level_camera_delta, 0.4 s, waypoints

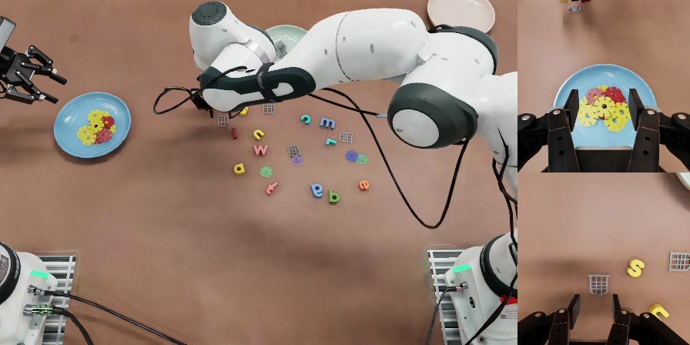R -93 1030 643, 0 100 0, 100 0 0, 44. L -472 920 636, 77 62 -16, -20 0 -98, 53. Camera 1083, 0 91 42, 100 0 0

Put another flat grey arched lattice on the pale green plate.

R501537504500500500499 L500500500500500500501
